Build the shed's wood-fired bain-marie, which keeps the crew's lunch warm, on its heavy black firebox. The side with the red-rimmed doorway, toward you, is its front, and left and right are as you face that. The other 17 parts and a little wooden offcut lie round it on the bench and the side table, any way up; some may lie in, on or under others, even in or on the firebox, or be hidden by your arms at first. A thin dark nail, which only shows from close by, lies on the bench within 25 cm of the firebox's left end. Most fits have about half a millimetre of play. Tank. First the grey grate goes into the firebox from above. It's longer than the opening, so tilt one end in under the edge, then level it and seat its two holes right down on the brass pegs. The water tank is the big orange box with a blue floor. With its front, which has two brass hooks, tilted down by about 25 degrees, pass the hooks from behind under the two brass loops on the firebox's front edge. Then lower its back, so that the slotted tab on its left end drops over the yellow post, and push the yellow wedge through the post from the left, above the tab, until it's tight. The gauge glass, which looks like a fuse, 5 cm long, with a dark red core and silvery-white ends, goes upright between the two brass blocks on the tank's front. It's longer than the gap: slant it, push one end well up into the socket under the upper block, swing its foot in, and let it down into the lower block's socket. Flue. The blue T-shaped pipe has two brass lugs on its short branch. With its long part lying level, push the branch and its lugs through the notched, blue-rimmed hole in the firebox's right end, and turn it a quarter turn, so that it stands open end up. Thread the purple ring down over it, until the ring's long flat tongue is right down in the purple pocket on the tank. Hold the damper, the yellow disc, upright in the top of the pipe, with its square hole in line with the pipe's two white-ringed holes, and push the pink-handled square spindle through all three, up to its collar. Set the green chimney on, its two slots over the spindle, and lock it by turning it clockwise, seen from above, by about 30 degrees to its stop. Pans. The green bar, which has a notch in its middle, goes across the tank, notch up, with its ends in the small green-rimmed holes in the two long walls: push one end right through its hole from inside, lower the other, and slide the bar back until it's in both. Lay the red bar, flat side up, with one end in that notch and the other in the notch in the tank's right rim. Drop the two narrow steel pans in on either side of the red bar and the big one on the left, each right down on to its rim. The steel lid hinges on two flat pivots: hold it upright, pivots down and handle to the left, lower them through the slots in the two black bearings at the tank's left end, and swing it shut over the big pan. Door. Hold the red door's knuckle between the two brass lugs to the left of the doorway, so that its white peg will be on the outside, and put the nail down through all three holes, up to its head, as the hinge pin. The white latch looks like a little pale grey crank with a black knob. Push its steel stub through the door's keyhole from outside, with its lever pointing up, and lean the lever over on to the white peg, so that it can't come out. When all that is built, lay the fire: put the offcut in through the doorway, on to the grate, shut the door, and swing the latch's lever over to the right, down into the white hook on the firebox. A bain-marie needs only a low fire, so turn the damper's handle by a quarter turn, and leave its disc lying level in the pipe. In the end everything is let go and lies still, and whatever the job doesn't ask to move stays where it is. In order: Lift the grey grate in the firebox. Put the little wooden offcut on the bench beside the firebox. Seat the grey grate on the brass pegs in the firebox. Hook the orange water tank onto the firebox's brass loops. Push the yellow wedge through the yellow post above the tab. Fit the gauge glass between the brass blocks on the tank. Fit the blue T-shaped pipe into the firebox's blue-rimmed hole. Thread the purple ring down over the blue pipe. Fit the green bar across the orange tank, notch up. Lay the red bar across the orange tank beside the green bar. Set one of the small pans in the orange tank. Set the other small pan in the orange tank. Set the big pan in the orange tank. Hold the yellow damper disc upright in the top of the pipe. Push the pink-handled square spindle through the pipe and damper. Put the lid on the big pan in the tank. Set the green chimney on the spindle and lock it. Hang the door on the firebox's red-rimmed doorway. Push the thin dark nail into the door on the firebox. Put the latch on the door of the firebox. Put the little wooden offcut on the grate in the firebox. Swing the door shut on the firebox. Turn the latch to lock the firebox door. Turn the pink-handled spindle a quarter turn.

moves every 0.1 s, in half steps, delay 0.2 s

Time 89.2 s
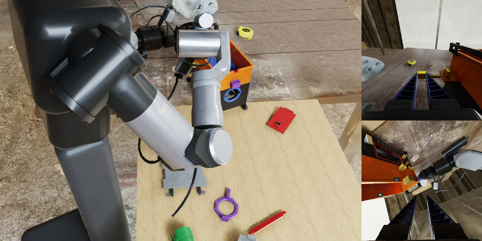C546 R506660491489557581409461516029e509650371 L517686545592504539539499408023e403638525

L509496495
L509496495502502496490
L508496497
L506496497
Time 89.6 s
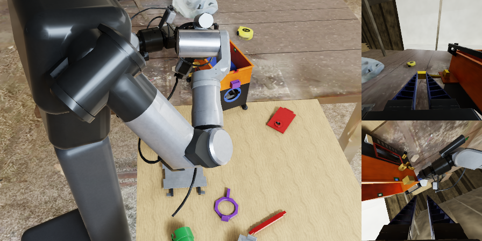C546 R506660491489557581409461516029e509650371 L518686545592501539539500408023e404639525

L505496495
L502498498
hold
hold
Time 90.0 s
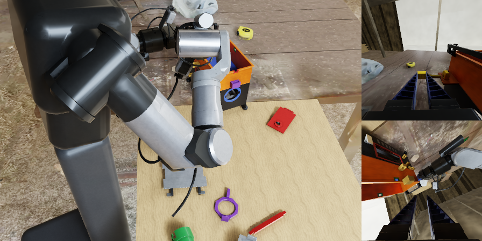C546 R506660491489557581409461516029e509650371 L519686544592500539539500408023e404640524

hold
hold
L502498498498500504490
L502498498497498506490
L502498498
L502498498498500504490
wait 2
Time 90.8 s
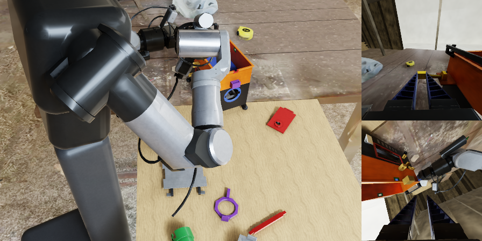C546 R506660491489557581409461516029e509650371 L520686543592503539539500408023e404639525

hold
hold
hold
hold
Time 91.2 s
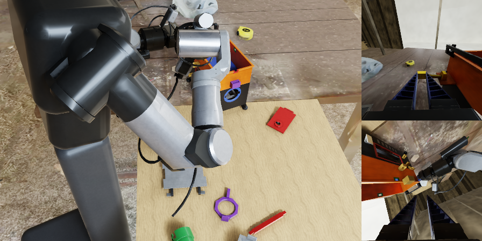C546 R506660491489557581409461516029e509650371 L520685543592505539539500408023e404638525

L500500498
L501500494
L503500494
L503500494
L503500494
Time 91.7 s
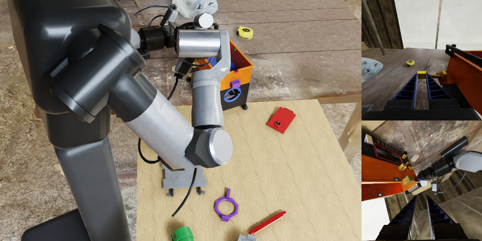C546 R506660491489557581409461516029e509650371 L520685543592505539539501408023e404638525

L503500494
L503500494
L503500492
L505500491
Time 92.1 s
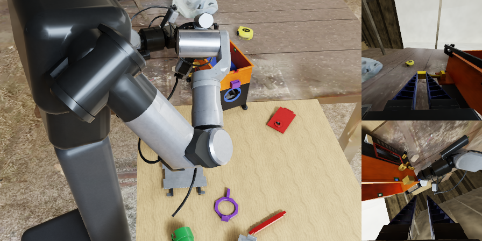C546 R506660491489557581409461516029e509650371 L520686542592505539539500408023e404639525

L505500491
L503500492
L505500491
L505500491
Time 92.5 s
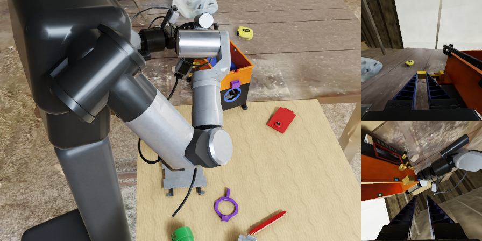C546 R506660491489557581409461516029e509650371 L520686542592505539539501408023e404639525

L503500494
L503500494
L504500496
L502500496
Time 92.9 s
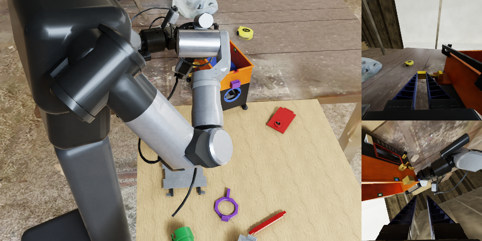C546 R506660491489557581409461516029e509650371 L521686541592505539539500408023e404640524

L502500496
L502500496
hold
hold
hold
L502500498500500500514
L502500500500500500506
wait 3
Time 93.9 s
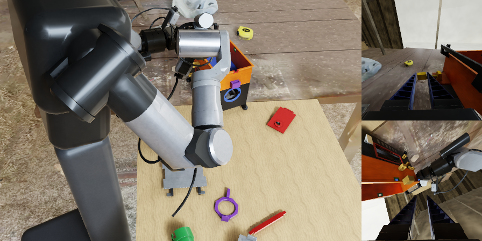C546 R506660491489557581409461516029e509650371 L521686540592505539539500408030e405640524

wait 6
L502500498500506500500
L505500495500512500500
L504500496502514502500
L501502494502514502500
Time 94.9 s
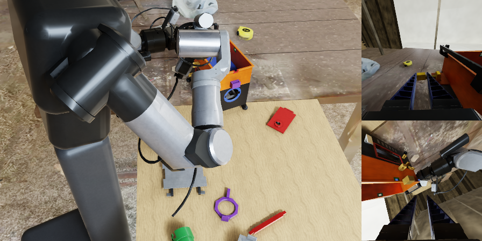C546 R506660491489557581409461516029e509650371 L521685540593504536536499407029e405639525

L501502494502512502500
L501502494500512502500
L503502492500508500500
L503502490
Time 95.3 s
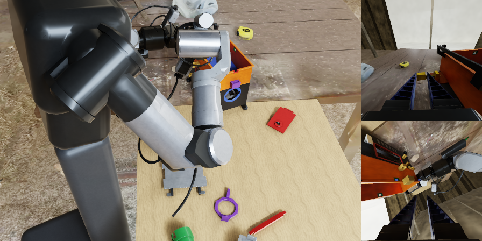C546 R506660491489557581409461516029e509650371 L522685539596505528528500404029e405637527

L504502485
L504502485
L506502483
L500500500500500500500
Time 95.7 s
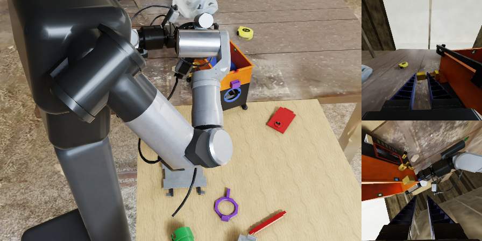C546 R506660491489557581409461516029e509650371 L522685539596504527527501404029e405636527

hold
hold
hold
L499502494
